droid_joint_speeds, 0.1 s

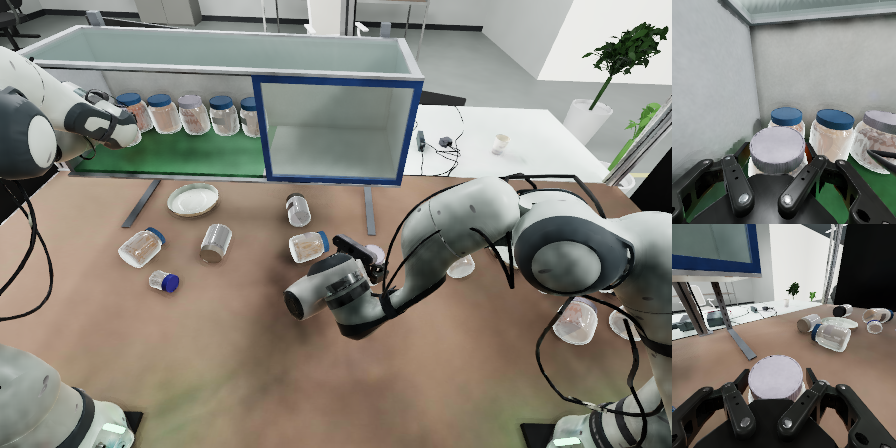R joints 47 51 23 -92 -79 86 144, 462 -93 92, 71 -60 -37, -64 -77 1, 88. L joints -14 25 30 -100 -154 159 145, 795 725 336, 96 13 -26, 14 -99 0, 87. Camera -144 34 822, 71 -1 -71, 2 -100 3

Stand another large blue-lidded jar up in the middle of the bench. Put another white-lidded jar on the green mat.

[0.00, 0.00, 0.01, -0.01, 0.00, 0.00, 0.01, 0.00, 0.00, 0.00, 0.00, 0.00, 0.01, 0.01, 0.00, 0.00]
